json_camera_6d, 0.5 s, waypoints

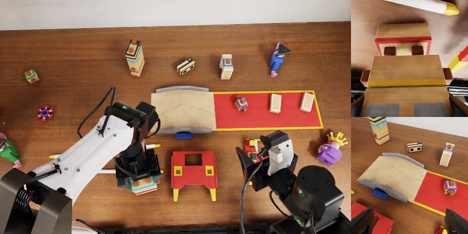R 181 69 593, -38 -60 70, 91 -39 16, 66. L -88 179 678, 13 74 66, 97 -24 8, 63. Camera 793, 0 -36 -93
{"right": {"position": [0.181, 0.069, 0.593], "rotation": [-0.180, -0.698, -0.693, 0.907, -0.390, 0.158], "gripper": 0.066}, "left": {"position": [-0.088, 0.179, 0.678], "rotation": [-0.214, -0.632, 0.745, 0.968, -0.238, 0.076], "gripper": 0.063}}

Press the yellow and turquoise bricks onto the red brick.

{"right": {"position": [0.182, 0.069, 0.593], "rotation": [-0.178, -0.698, -0.693, 0.908, -0.387, 0.157], "gripper": 0.066}, "left": {"position": [-0.090, 0.180, 0.681], "rotation": [-0.222, -0.630, 0.745, 0.967, -0.239, 0.086], "gripper": 0.023}}
